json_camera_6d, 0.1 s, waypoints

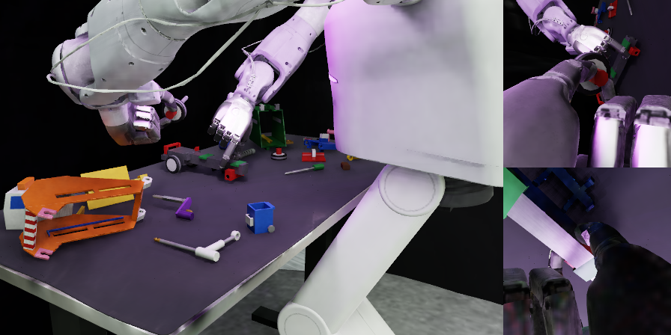R -62 -12 1177, -25 88 41, 56 -21 80, 24, tips -38 -79 198, -35 -110 197, -18 -75 99, 1 -78 91, 19 -87 80. L -153 -101 880, 74 2 67, -45 76 48, 14, tips -40 84 193, -39 106 194, -17 75 101, 3 76 93, 21 82 84. Camera 338, 0 -97 -26
{"right": {"position": [-0.062, -0.012, 1.177], "rotation": [-0.790, -0.429, 0.438, 0.560, -0.215, 0.800], "gripper": 0.024, "thumb": [-0.038, -0.079, 0.198], "index": [-0.035, -0.110, 0.197], "middle": [-0.018, -0.075, 0.099], "ring": [0.001, -0.078, 0.091], "little": [0.019, -0.087, 0.080]}, "left": {"position": [-0.153, -0.101, 0.880], "rotation": [0.500, 0.655, -0.567, -0.450, 0.756, 0.476], "gripper": 0.014, "thumb": [-0.040, 0.084, 0.193], "index": [-0.039, 0.106, 0.194], "middle": [-0.017, 0.075, 0.101], "ring": [0.003, 0.076, 0.093], "little": [0.021, 0.082, 0.084]}}

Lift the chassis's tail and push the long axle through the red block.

{"right": {"position": [-0.066, -0.027, 1.176], "rotation": [-0.810, -0.341, 0.477, 0.561, -0.215, 0.800], "gripper": 0.000, "thumb": [-0.038, -0.079, 0.198], "index": [-0.035, -0.110, 0.197], "middle": [-0.018, -0.075, 0.099], "ring": [0.001, -0.078, 0.091], "little": [0.019, -0.087, 0.080]}, "left": {"position": [-0.153, -0.101, 0.880], "rotation": [0.500, 0.654, -0.567, -0.449, 0.756, 0.476], "gripper": 0.000, "thumb": [-0.040, 0.084, 0.194], "index": [-0.039, 0.106, 0.194], "middle": [-0.017, 0.075, 0.101], "ring": [0.003, 0.076, 0.093], "little": [0.021, 0.082, 0.084]}}
